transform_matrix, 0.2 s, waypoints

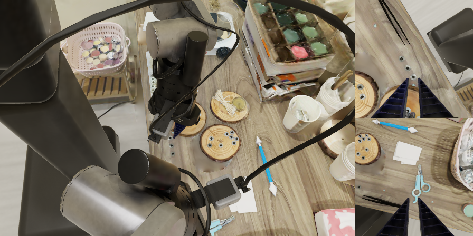R 256 -340 106, 41 11 -90, 26 -97 0, 18. L 231 -117 20, -16 -29 -94, -86 50 -1, 20. Camera 201 -418 682, 7 46 -88, 99 -15 0
right matrix: 0.874 0.258 0.412 0.256 0.232 -0.966 0.114 -0.340 0.427 -0.004 -0.904 0.106; gripper: 0.018
left matrix: -0.476 -0.864 -0.160 0.231 -0.816 0.503 -0.286 -0.117 0.327 -0.005 -0.945 0.020; gripper: 0.020

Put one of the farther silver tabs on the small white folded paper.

right matrix: 0.874 0.258 0.411 0.256 0.231 -0.966 0.115 -0.340 0.427 -0.005 -0.904 0.106; gripper: 0.020
left matrix: -0.477 -0.865 -0.158 0.231 -0.817 0.502 -0.282 -0.116 0.323 -0.005 -0.946 0.017
